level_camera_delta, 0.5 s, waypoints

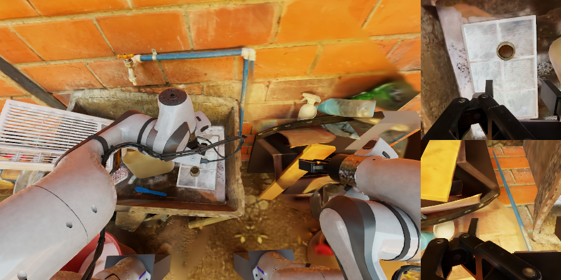R 363 549 214, 0 88 48, -100 1 -3, 89. L -46 687 293, 8 100 -1, -97 8 22, 61. Camera 950, 4 89 46, 100 -5 0

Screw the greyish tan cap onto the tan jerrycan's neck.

L512655501500471510499
